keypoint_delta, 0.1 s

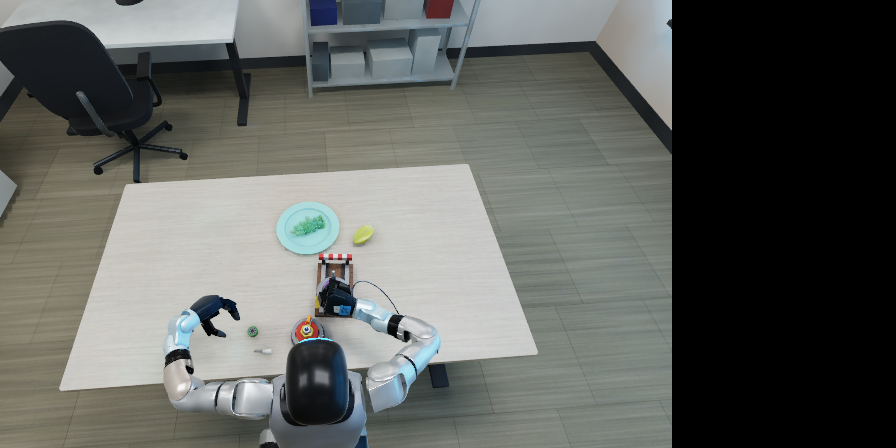R -21 1059 495, -14 70 70, -99 -3 -17, 19, tips -54 68 112, -50 94 119, -62 49 36. L -325 1072 370, 49 81 -32, 51 3 86, 46, tips 4 53 125, 5 109 132, 42 42 54. Camera 1215, -1 83 56, 100 1 0

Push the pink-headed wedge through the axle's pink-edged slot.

R500497499525501503480500497t499494501i498505501m500500500 L500500500503500505497500495t500500500i500500500m500500500
